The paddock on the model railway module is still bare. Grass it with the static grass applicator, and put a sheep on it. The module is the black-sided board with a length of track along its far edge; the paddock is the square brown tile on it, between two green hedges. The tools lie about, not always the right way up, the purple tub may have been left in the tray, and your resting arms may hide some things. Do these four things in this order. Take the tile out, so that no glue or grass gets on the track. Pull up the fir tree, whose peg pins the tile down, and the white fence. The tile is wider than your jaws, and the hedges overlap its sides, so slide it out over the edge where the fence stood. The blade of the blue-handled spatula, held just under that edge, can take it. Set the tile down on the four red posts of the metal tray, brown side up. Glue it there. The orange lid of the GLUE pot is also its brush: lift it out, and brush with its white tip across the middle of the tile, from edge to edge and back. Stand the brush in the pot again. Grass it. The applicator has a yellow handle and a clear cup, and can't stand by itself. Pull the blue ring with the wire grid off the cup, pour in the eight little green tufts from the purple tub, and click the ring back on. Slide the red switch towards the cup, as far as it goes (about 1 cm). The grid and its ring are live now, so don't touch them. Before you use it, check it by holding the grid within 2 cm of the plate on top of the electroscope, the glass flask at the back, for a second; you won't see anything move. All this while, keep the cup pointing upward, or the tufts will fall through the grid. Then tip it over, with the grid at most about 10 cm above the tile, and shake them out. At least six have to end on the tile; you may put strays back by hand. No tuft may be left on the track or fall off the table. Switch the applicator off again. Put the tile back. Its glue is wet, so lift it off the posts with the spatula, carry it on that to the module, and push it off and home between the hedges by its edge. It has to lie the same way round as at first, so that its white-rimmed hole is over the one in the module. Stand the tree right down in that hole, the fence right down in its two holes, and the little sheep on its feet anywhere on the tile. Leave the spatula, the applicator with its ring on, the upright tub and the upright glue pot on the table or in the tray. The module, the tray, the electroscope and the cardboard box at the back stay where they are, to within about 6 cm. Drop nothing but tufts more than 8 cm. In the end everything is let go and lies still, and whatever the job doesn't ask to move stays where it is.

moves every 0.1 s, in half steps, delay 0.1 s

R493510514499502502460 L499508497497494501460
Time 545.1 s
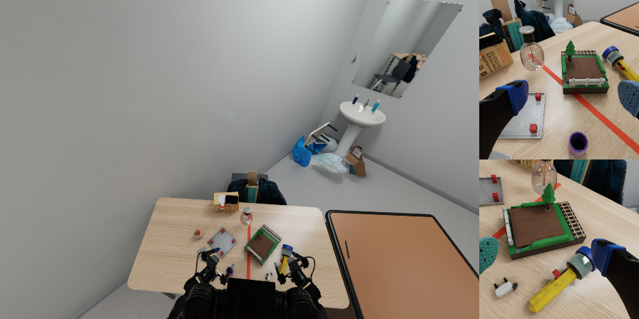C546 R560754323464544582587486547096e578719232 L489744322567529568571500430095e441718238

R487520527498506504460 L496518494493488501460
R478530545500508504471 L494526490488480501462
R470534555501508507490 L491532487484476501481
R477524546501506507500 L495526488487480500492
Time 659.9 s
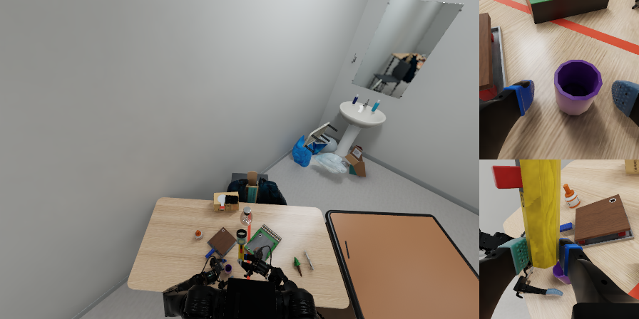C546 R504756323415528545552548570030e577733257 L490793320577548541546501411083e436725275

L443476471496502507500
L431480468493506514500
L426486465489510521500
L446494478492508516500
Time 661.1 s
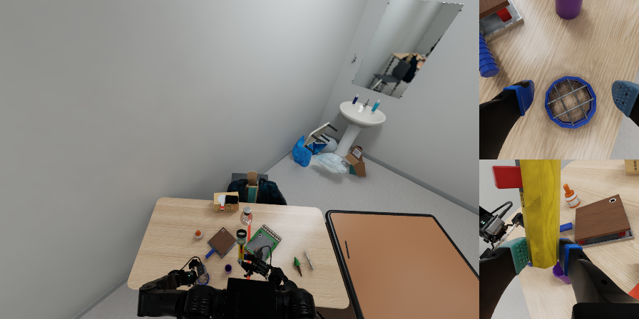C546 R504756323415528545552548570030e577733257 L460789310559578518529501404083e422705274

L473498496496506512500
L478498496497504510500
L481498497497504510500
L481498497497504510500
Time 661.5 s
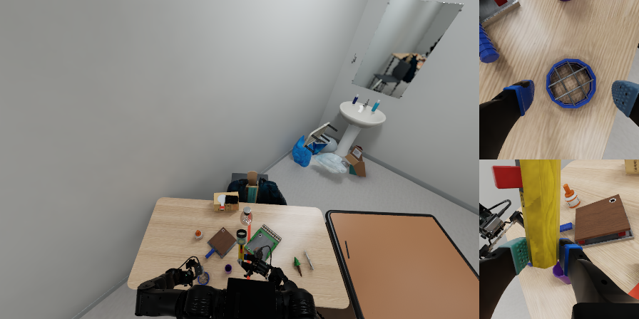C546 R504756323415528545552548570030e577733257 L455788309554583514525500403083e421702275

L481498497498504508500
L481498497498504508500
L486500497499504506500
L491498500
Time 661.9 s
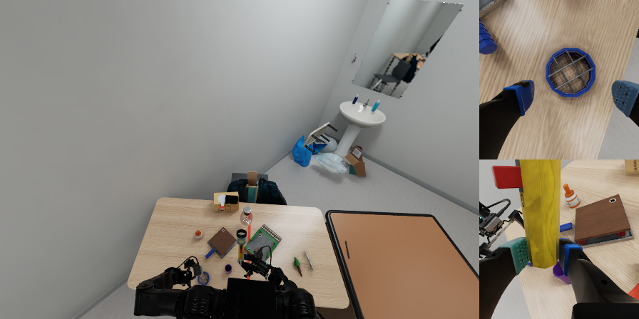C546 R504756323415528545552548570030e577733257 L452788308550586511522500403083e420701275

L496498500
hold
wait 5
L507514504
L514526507500498500500
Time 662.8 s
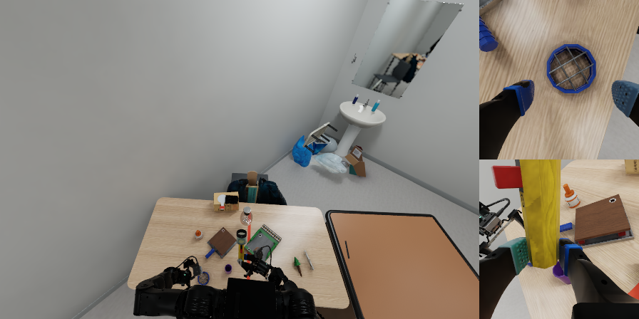C546 R504756323415528545552548570030e577733257 L451788308550586511522500402083e420701275

L515522505
L516520504
L513522504
L516524504
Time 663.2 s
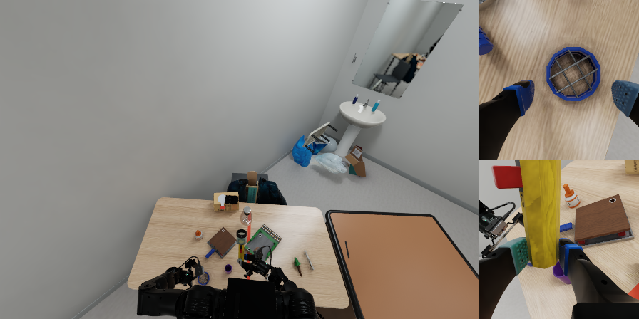C546 R504756323415528545552548570030e577733257 L453793309549586511522500403083e422705275

L514520503
L510514503
L510514503
L510514503
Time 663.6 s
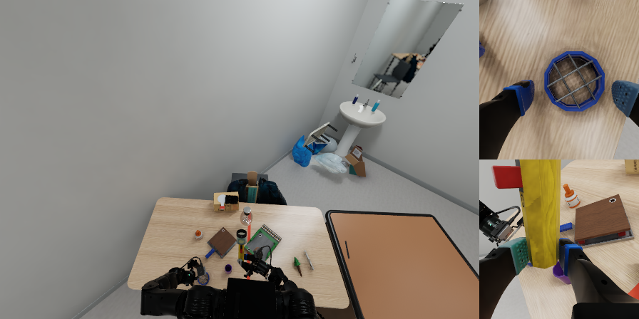C546 R504756323415528545552548570030e577733257 L455795309550586511522500403083e423708276

L511516501
L510514503
L508510502
L504504502
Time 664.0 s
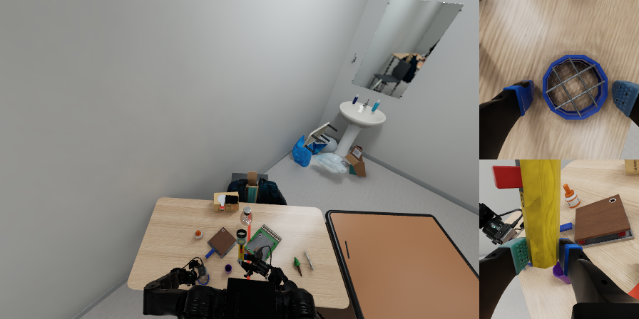C546 R504756323415528545552548570030e577733257 L456797309550586511522500403083e424710276

hold
hold
L502502501502498501460
L502502501500498500460
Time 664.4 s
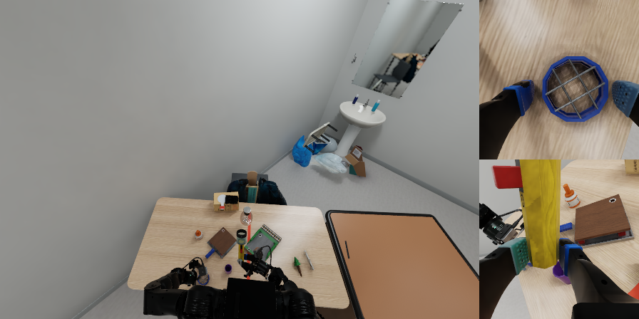C546 R504756323415528545552548570030e577733257 L456798310549586512523501403071e424710276

L501502498500500500460
L502502501500500500460
L503500499500500500460
L503500499501500498460
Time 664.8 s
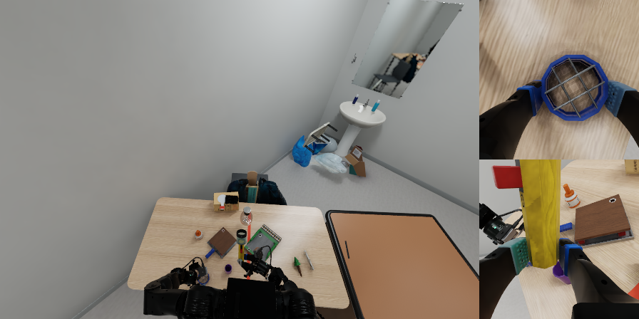C546 R504756323415528545552548570030e577733257 L456798310549586512523501403061e424710276

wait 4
R507512499504498496490 L500486500
R516522499509498491490 L501472498498498499490
R528536498515496487490 L504450500
R536548496519494485490 L506436505497498501490
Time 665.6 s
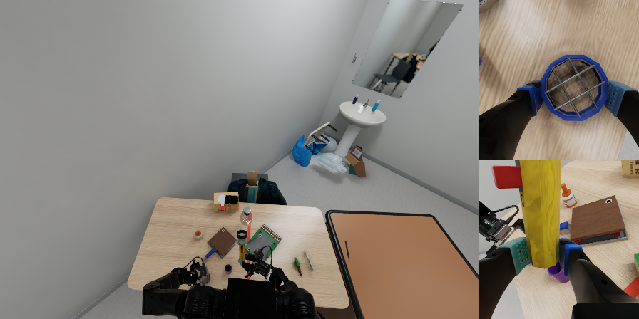C546 R507759324416528546554541574030e578732257 L458793310550586512523500403061e423707276

R537550494519494485490 L519428512497498496490
R531546496518494487490 L524430514497498496490
R527540496515494487490 L527434518499498497490
R529540496513494487490e517492515 L532434521499496497490
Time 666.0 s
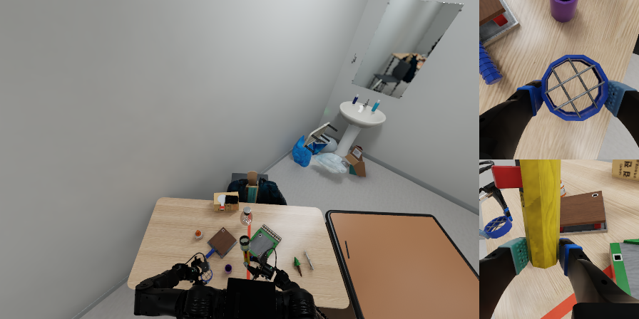C546 R513769323417531547555525580030e580731258 L464781311552585510526496403061e420699275

R530536499515496487490e517492520 L538436521498496495490
R532538503518498487490 L543434521498498495490
R521524504511498492490 L526456515
R519522503510498494490 L530456517500498496490
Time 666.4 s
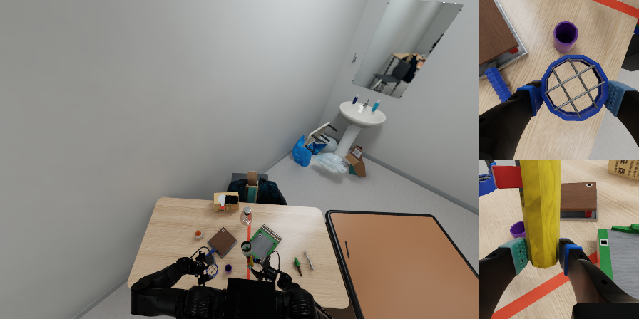C546 R519775322418533548554514583030e582730260 L472770314555583510528493404061e419696275

R521522504515496492490 L538454519496494496490
R524532501514498489490 L553442524497494492490
R517522502508498493490 L538458519501498494490
R512514504506498496490 L541458521501498494490
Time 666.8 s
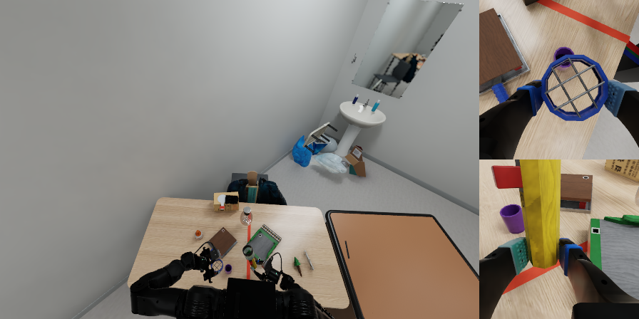C546 R523780322419533549553504585030e582730261 L479762317557581509532488406061e419696276

R509510504509498496490 L547454521496496494490
R509514504507500495490 L561442526498496490490
R504508502 L542458519502498492490
L542458519502496492490
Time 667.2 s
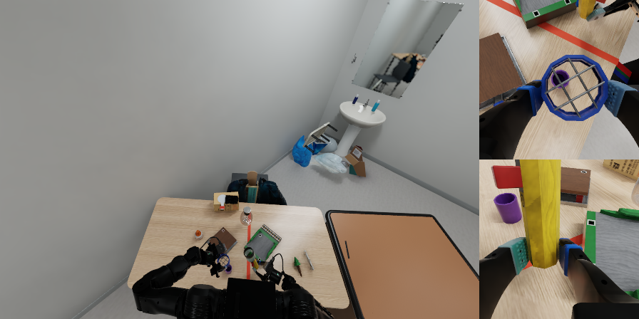C546 R525782322420534549552499585030e582730262 L487754320560579509534484407061e420699278

R498498504 L547456519496494494490
R498498504 L562444524498496490490
L544460520502498492490
L546464521502498492490
